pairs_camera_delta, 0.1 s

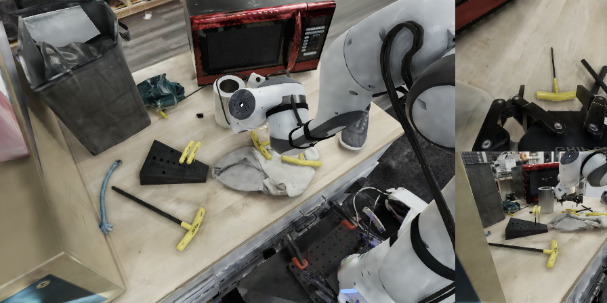R 149 -108 941, 35 -1 94, 84 45 -30, 88. Camera 760, 0 -56 -83

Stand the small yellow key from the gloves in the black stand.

position x=+5 y=+4 z=+2 rotation rx=-2.2 ry=-1.2 rz=+0.8
